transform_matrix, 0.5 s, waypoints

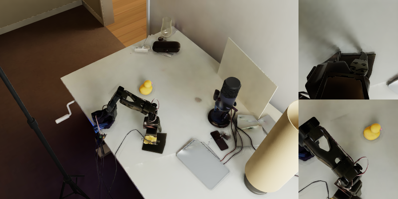R 156 -176 13, 0 -1 -100, 77 -64 1, 40. Camera -221 -714 1097, 33 51 -79, 84 -54 1
matrix: 0.644 0.765 0.002 0.156 0.765 -0.644 -0.015 -0.176 -0.010 0.011 -1.000 0.013; gripper: 0.040

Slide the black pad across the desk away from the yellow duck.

matrix: 0.877 0.481 -0.001 0.098 0.481 -0.877 -0.021 -0.244 -0.011 0.018 -1.000 0.013
